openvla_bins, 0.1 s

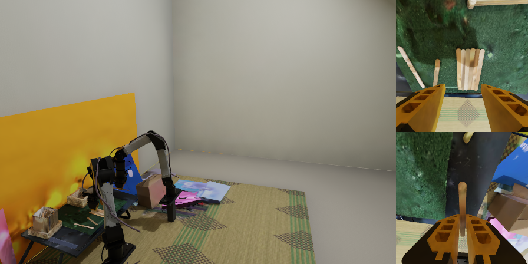R -505 364 1727, -9 95 31, 12 -30 95, 8. L -572 426 1520, -10 95 30, 29 -26 92, 60. Camera 855, 0 -97 -25

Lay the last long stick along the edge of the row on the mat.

125 130 117 128 131 128 8 126 133 119 126 126 127 163
